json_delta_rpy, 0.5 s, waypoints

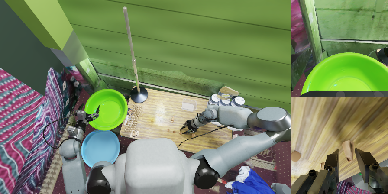R 238 -242 24, -20 51 -84, -94 -34 1, 26. L 418 343 234, 93 -24 -28, -24 -97 2, 101. Camera 40 12 1210, 38 -1 -93, -7 -100 -2

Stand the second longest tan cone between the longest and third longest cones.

{"right": {"position": {"x": 43.9, "y": 14.1, "z": 32.5}, "rotation": {"roll": -12.7, "pitch": -6.4, "yaw": 18.0}}}
